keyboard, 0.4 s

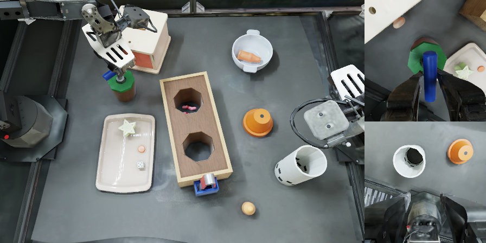R 284 475 171, -1 100 0, -36 -1 93, 44. L -190 566 370, 1 100 -1, 67 -2 -74, 18. Camera 696, -3 93 37, 100 4 0

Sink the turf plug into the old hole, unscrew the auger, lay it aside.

R> x1 L> d22 r65 s22 e24 l1 x18
